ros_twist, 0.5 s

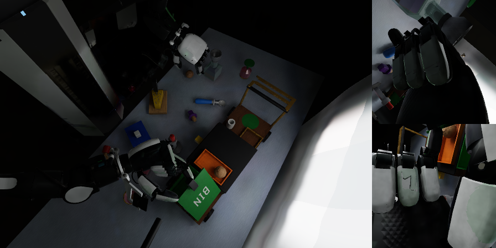R 530 -68 212, 85 4 -52, 4 -100 -1, 43, tips 39 101 68, 40 34 75, 23 74 8, 39 72 -5, 53 72 -17. L 239 332 58, 9 -34 -94, 96 27 0, 66, tips 27 -117 74, 29 -26 78, 19 -74 9, 32 -73 -5, 47 -73 -20. Camera 578 -108 717, -26 32 -91, 77 63 0

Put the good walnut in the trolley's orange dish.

right_twist: {linear: {x: 0.085, y: -0.006, z: 0.033}, angular: {x: -0.01, y: -0.01, z: 0.00}}
right_gripper: {position: 0.040}
right_thumb: {thumb_x: 0.000, thumb_y: 0.000, thumb_z: 0.000}
right_index: {index_x: 0.000, index_y: 0.000, index_z: 0.000}
right_middle: {middle_x: 0.000, middle_y: 0.000, middle_z: 0.000}
right_ring: {ring_x: 0.000, ring_y: 0.000, ring_z: 0.000}
right_little: {little_x: 0.000, little_y: 0.000, little_z: 0.000}
left_twist: {linear: {x: 0.000, y: 0.000, z: 0.000}, angular: {x: 0.00, y: 0.00, z: 0.00}}
left_gripper: {position: 0.063}
left_thumb: {thumb_x: 0.000, thumb_y: 0.000, thumb_z: 0.000}
left_index: {index_x: 0.000, index_y: 0.000, index_z: 0.000}
left_middle: {middle_x: 0.000, middle_y: 0.000, middle_z: 0.000}
left_ring: {ring_x: 0.000, ring_y: 0.000, ring_z: 0.000}
left_little: {little_x: 0.000, little_y: 0.000, little_z: 0.000}
